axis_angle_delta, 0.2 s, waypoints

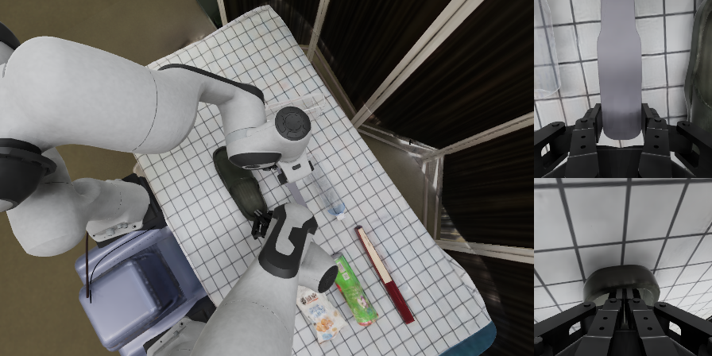R 360 0 31, -21 62 -75, -97 -7 21, 1. L 499 104 80, -3 0 -100, -100 9 3, 35. Camera 379 -25 861, 8 14 -99, 87 -50 0

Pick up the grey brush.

right position: 0.1 -0.1 0.7; rotation: -0.69 0.71 0.14 0.4; gripper: 0.0
left position: 2.1 0.0 -3.2; rotation: 0.83 -0.33 0.45 4.6; gripper: 0.0
